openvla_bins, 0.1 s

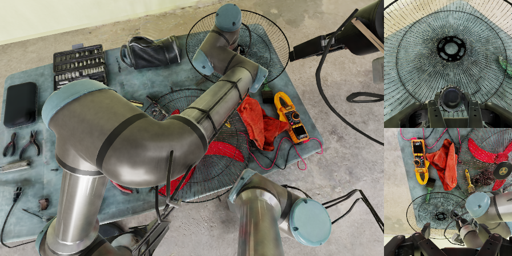R 271 -176 416, -15 -12 98, -96 26 -11, 87. L 155 -304 809, 17 4 98, 90 41 -17, 45. Camera 757, 0 -34 -94

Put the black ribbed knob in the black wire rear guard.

128 128 128 128 128 128 254 128 130 131 128 128 128 14
